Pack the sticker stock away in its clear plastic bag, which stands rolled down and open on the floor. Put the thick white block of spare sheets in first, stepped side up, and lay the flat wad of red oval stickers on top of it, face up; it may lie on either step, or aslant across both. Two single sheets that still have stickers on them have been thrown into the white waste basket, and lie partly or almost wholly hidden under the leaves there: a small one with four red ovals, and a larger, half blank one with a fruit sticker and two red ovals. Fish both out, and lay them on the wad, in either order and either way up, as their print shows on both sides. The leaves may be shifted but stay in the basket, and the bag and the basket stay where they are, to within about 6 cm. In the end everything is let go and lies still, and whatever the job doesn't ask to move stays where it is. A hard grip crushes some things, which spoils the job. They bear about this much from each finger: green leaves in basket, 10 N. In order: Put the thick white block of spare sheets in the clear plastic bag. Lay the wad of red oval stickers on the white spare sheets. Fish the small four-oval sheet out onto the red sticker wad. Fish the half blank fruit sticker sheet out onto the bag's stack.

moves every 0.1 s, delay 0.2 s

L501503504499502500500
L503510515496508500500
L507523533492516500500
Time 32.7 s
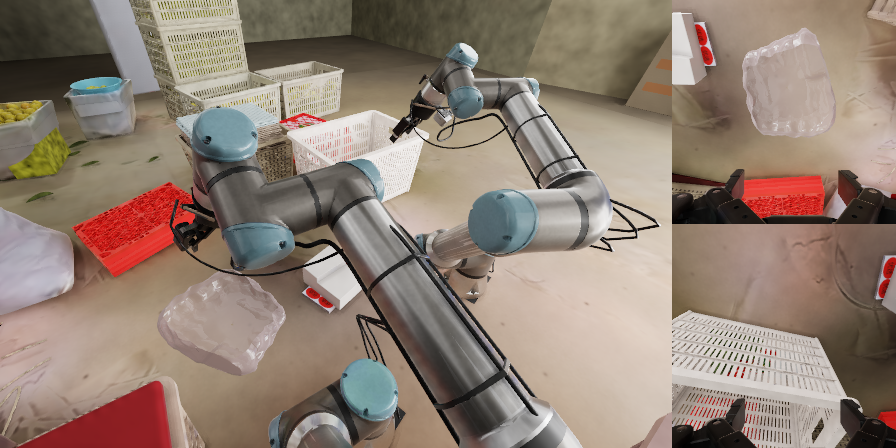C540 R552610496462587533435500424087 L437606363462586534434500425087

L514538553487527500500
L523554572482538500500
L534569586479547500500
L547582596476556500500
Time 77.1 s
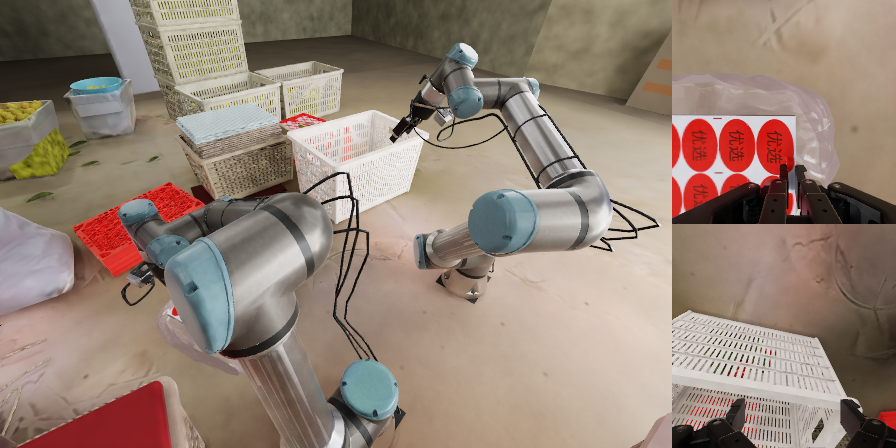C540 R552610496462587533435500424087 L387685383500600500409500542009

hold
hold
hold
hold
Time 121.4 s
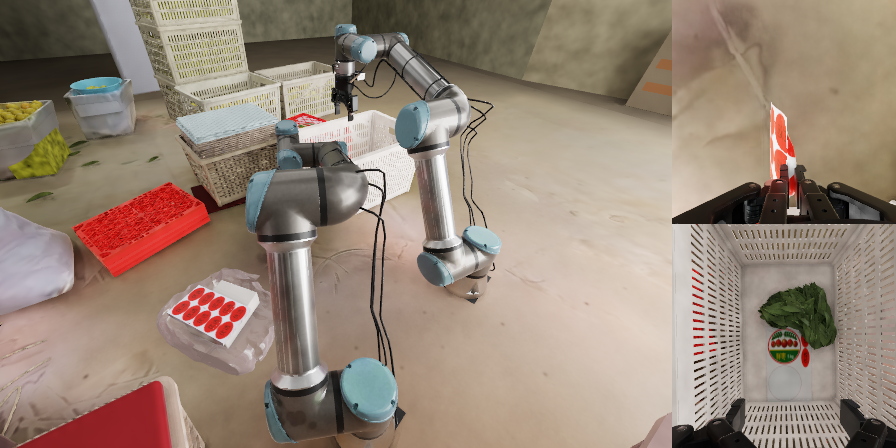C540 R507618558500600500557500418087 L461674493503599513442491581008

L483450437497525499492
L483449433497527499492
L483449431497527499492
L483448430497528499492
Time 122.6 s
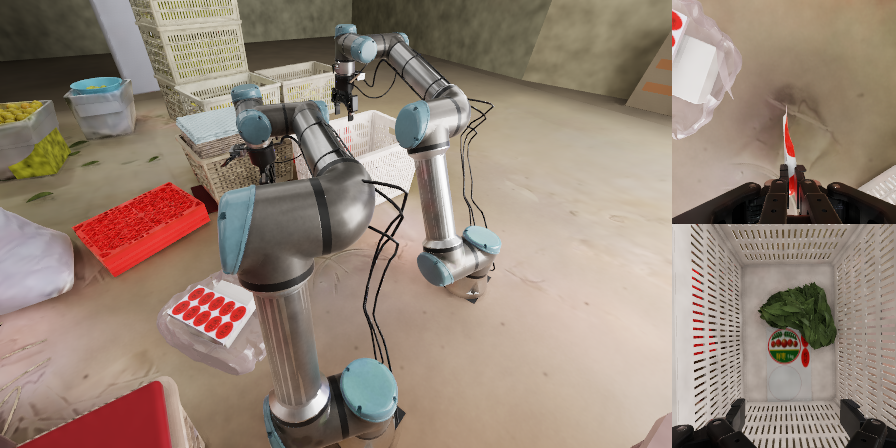C540 R507618558500600500557500418087 L449637447510600501501499600008

L497492489500504500492
L498497495
L499499498
hold
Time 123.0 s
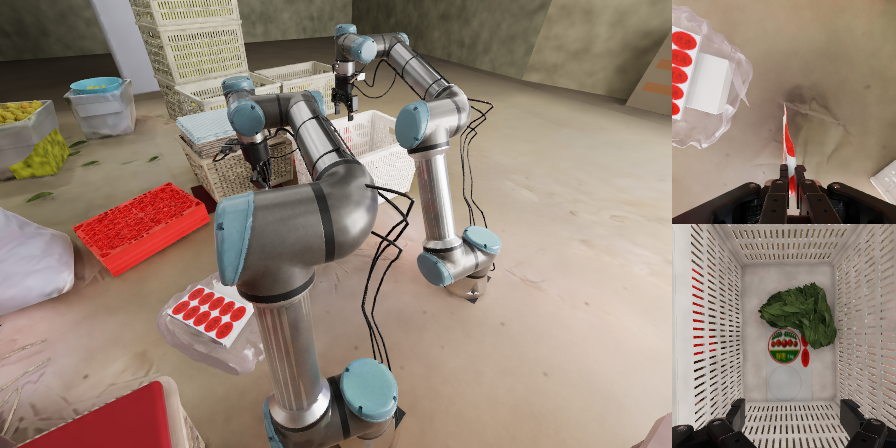C540 R507618558500600500557500418087 L448632440510599499510500599008

hold
hold
L495504497
L483511486500503500492
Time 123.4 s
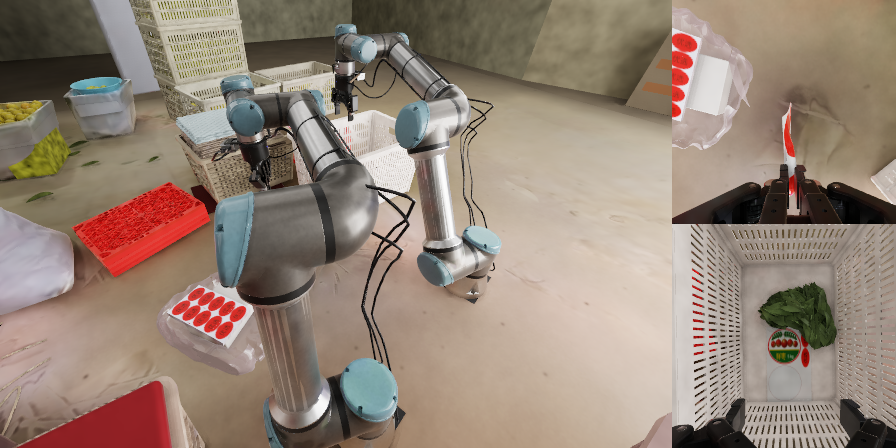C540 R507618558500600500557500418087 L447632440510599499511500599008

L465523468500506500492
L446537447500509501492
L430550424500512501492
L422561403500515501492
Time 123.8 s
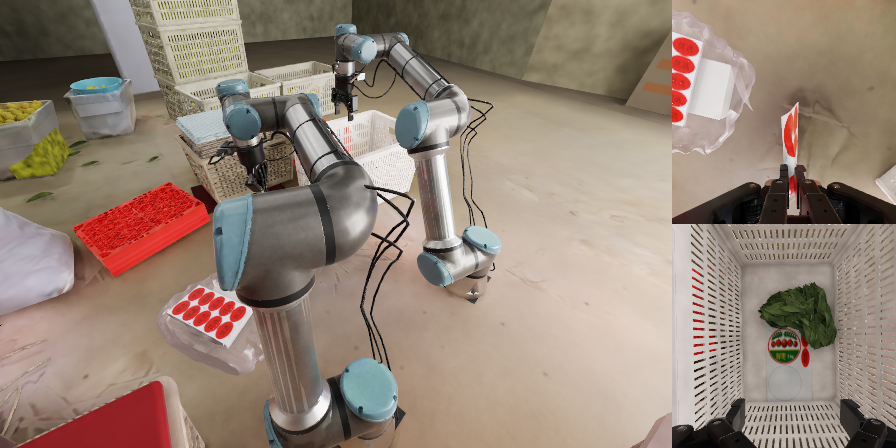C540 R507618558500600500557500418087 L444634437510599499513500599008

L438549419500512500492
L440553407500514500492
L446556398500514500492
L459544418500511500492
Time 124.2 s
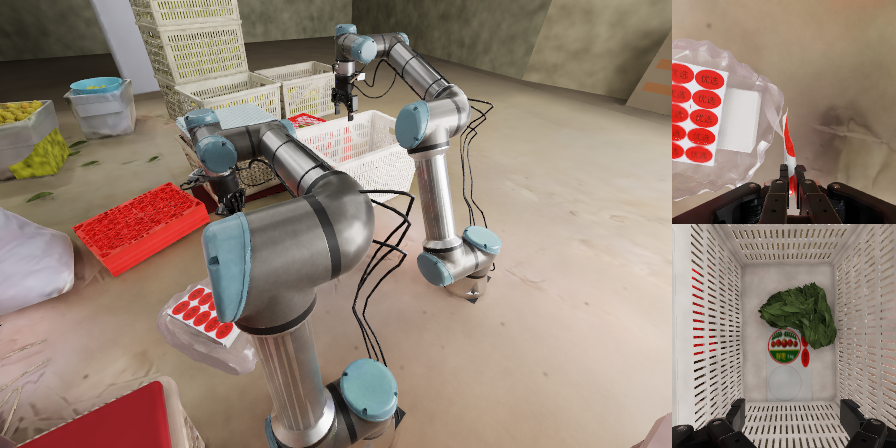C540 R507618558500600500557500418087 L425648415509600498525500597008

L463547410500512500492
L470546411500512500492
L475543414499511499492
L482536429499509499492
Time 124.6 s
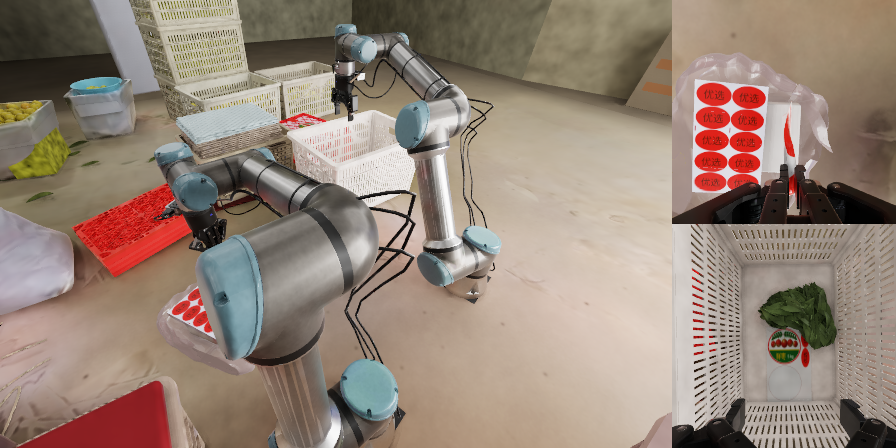C540 R507618558500600500557500418087 L416658395509600497534500594008

L489524451500506499492
L494514471500504500492
L497507485
L499503493
